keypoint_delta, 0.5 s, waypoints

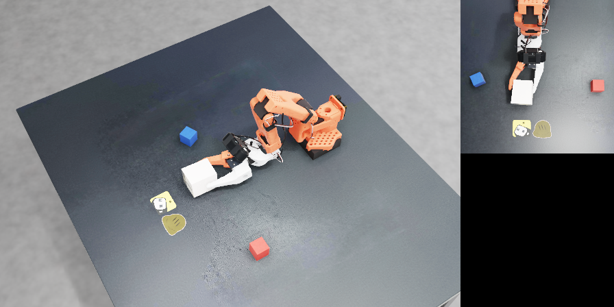R -50 1017 670, -86 15 -49, 49 -2 -87, 53. Camera 1049, 0 81 59, 100 0 0

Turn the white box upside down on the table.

R500500500491502514509502483
